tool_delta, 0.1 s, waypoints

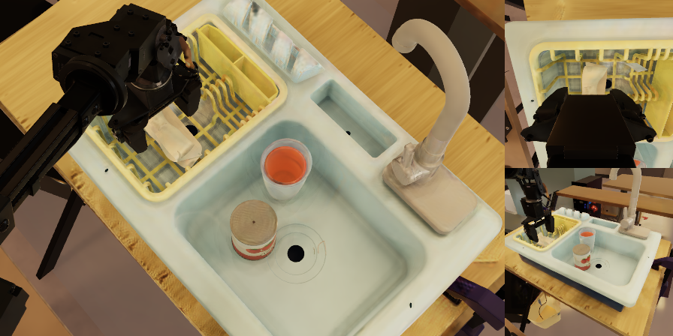R -92 644 310, -3 100 -2, 75 3 66, 51. Camera 733, 0 93 37, 100 0 0

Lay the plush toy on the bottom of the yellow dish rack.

R498509469496502500501
